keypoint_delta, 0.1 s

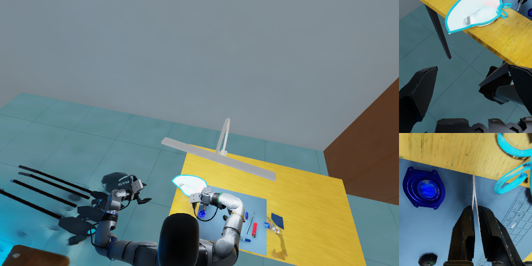R 56 1064 327, 0 100 0, 0 0 100, 7. L -262 946 350, 67 64 37, 50 -2 -87, 82. Camera 1079, 1 78 62, 100 -2 0

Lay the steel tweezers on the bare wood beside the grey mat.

R501462500500499509500499495 L500500500
